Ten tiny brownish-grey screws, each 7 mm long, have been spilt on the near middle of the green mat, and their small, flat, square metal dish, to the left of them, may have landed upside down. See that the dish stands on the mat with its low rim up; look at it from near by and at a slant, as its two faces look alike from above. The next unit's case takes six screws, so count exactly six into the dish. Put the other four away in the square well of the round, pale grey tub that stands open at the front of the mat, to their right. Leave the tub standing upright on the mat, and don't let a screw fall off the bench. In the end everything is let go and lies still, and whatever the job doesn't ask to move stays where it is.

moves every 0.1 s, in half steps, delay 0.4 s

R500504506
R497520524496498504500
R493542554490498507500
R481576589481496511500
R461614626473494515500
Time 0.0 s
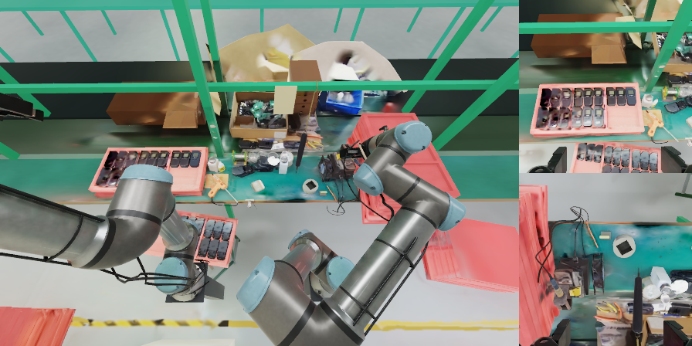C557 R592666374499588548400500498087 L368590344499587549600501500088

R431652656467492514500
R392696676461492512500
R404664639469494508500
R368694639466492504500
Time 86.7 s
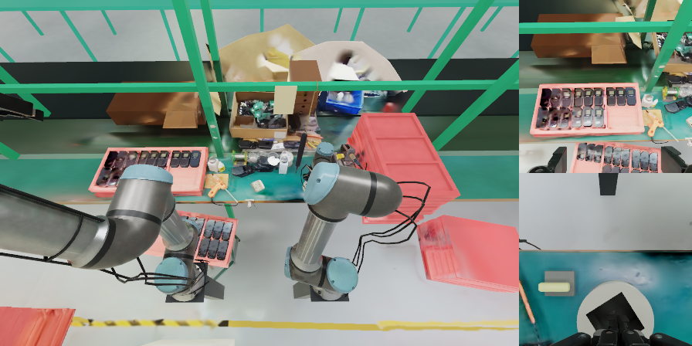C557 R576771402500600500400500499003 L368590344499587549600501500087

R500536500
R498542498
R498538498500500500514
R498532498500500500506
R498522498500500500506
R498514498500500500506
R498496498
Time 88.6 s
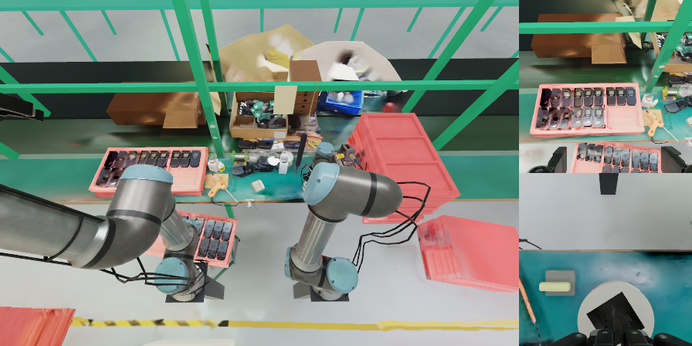C557 R576770402500600500400500499015 L368590344499587549600501500087

R500496502500500500538
R500498500500500500529
R500498500500500500515
hold
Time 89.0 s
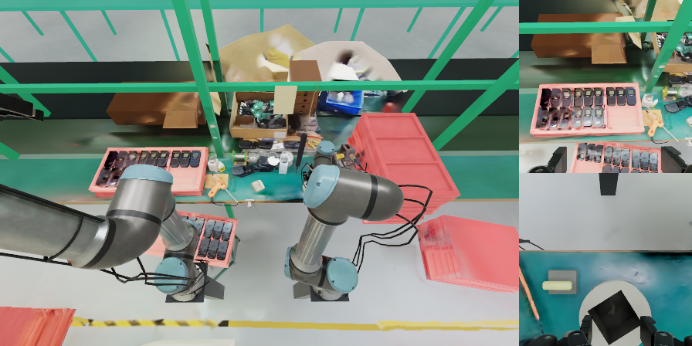C557 R576768402500600500400500499054 L368590344499587549600501500087

hold
hold
hold
R463480510
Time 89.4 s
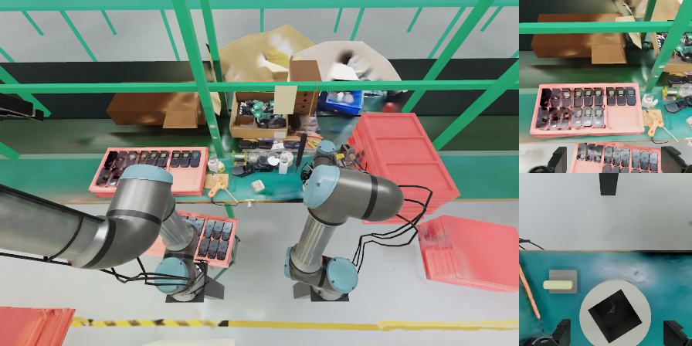C557 R576767402500600500400500499087 L368590344499587549600501500087

R379430523
R294378526
R310386521
R313386509
R372422501
R418450497
R454472497
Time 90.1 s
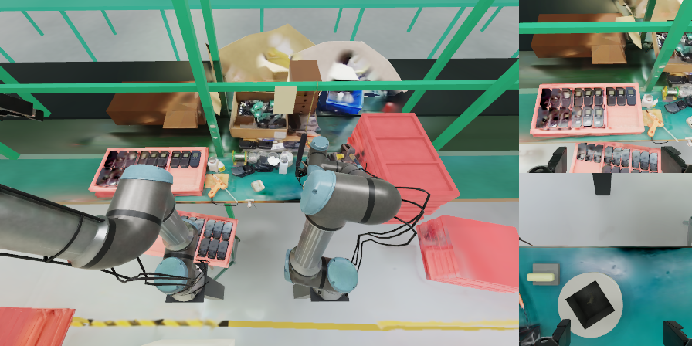C557 R565760404500600500400500499087 L368590344499587549600501500087

R478486497
R488494497
R496498500
hold
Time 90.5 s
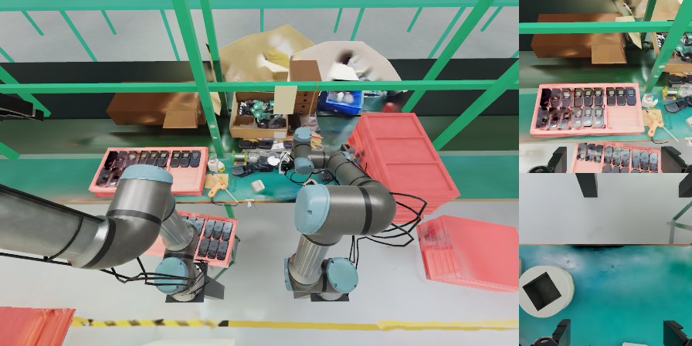C557 R548750405500600500400500499087 L368590344499587549600501500087

hold
R504502500
R504502500
R504502500
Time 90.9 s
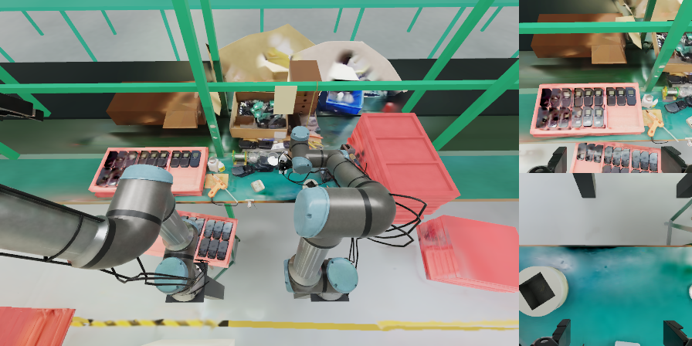C557 R545748405500600500400500499087 L368590344499587549600501500087

R504502500
hold
hold
hold
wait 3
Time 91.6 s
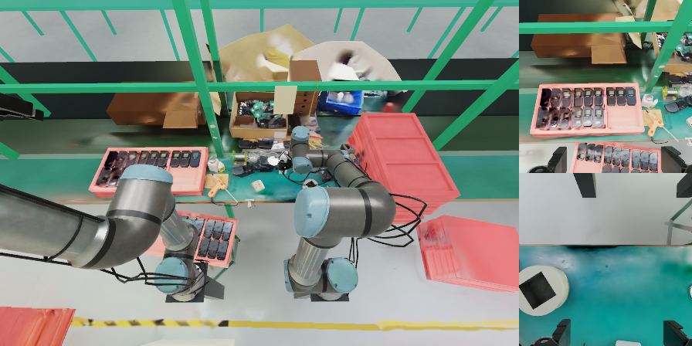C557 R546748405500600500400500499087 L368590344499587549600501500087

hold
hold
hold
hold
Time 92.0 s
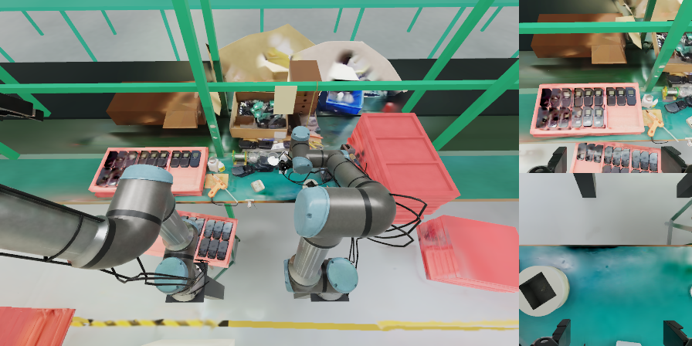C557 R546748405500600500400500499087 L368590344499587549600501500087

hold
hold
hold
hold
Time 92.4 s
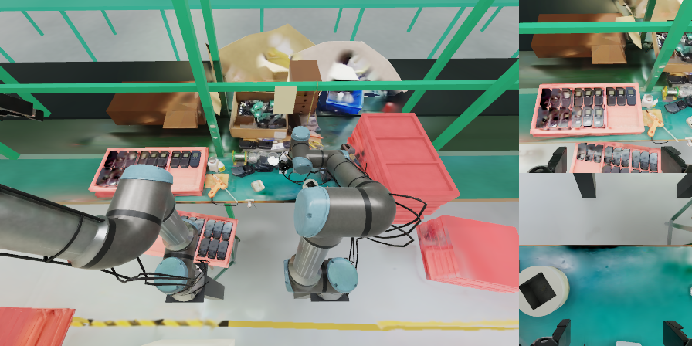C557 R546748405500600500400500499087 L368590344499587549600501500087

hold
hold
hold
hold
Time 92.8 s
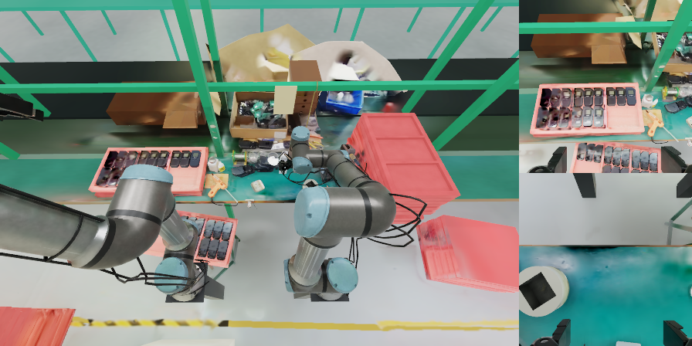C557 R546748405500600500400500499087 L368590344499587549600501500087

done
